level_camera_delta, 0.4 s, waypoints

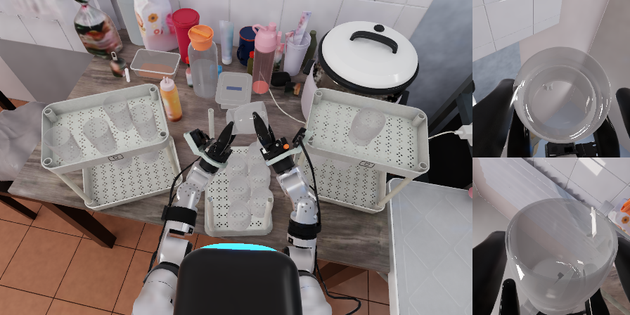R 64 554 430, -46 -39 79, 27 79 55, 69. L 6 570 428, 49 -69 53, -21 -69 -69, 69. Camera 907, 2 86 51, 100 -2 0

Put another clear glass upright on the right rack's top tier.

R520491499501500501486 L479522482500499503501
